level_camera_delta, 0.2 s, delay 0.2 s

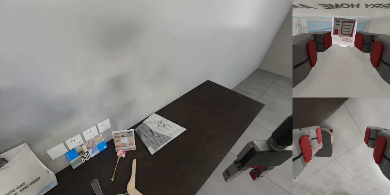R 420 668 271, 0 100 3, 100 0 2, 106. L -679 847 267, -3 100 4, -75 1 -66, 48. Base. Camera 936, 0 62 79, 100 0 0

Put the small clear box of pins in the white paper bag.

R500500500500500500500 L501516501500500500499 B500500500
